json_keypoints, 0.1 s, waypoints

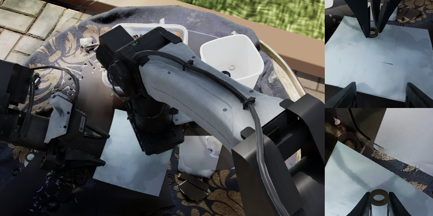R 344 -8 20, 0 -2 -100, -90 -44 1, 19. L 330 90 15, 1 -90 -43, -100 -1 -1, 49. Camera 14 -54 699, 51 5 -86, 8 -100 -1
{"right": {"points": [343.6, -5.6, 140.1, 361.4, 0.4, 20.0, 326.8, -16.7, 20.2]}, "left": {"points": [328.5, 198.7, 66.7, 295.1, 90.1, 14.9, 364.3, 90.5, 15.6]}}

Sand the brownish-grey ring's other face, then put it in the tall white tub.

{"right": {"points": [340.5, -2.8, 134.1, 350.7, 5.4, 13.7, 320.6, -7.6, 14.7]}, "left": {"points": [321.7, 196.7, 47.6, 287.3, 93.4, -13.8, 357.0, 94.0, -14.3]}}
